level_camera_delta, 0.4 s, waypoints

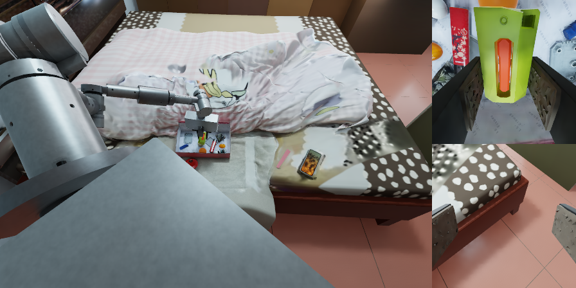R 778 642 186, 50 68 54, 73 0 -68, 78. L -68 820 677, -2 99 12, -99 -4 16, 35. Base. Head 42 53. Camera 914, 0 80 60, 100 0 0

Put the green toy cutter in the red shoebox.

R500500500 L533534536502517501489 B500500499 E500500
